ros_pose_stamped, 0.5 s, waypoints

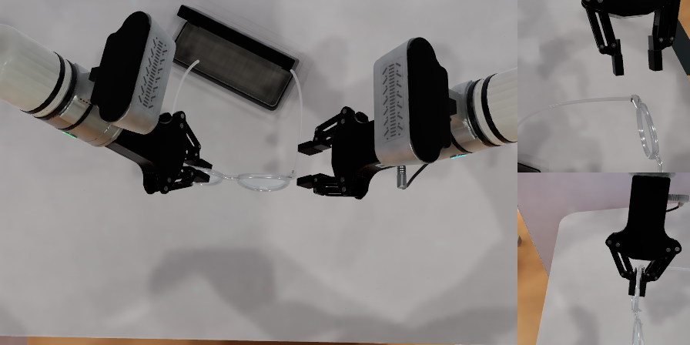R 315 -8 191, -2 65 -76, 99 -8 -9, 30. L 321 112 151, -20 -55 -81, -97 21 10, 6. Camera 156 53 917, 21 -1 -98, -3 -100 0
right_pose: {position: {x: 0.3154, y: -0.0077, z: 0.1909}, orientation: {x: -0.698, y: -0.626, z: -0.224, w: 0.265}}
right_gripper: {position: 0.0297}
left_pose: {position: {x: 0.3206, y: 0.1124, z: 0.1513}, orientation: {x: 0.609, y: -0.731, z: 0.154, w: 0.267}}
left_gripper: {position: 0.0056}

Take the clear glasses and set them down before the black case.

right_pose: {position: {x: 0.3146, y: -0.0963, z: 0.2005}, orientation: {x: -0.701, y: -0.624, z: -0.219, w: 0.265}}
right_gripper: {position: 0.0303}
left_pose: {position: {x: 0.3101, y: 0.1588, z: 0.1376}, orientation: {x: 0.742, y: -0.598, z: 0.197, w: 0.233}}
left_gripper: {position: 0.0000}
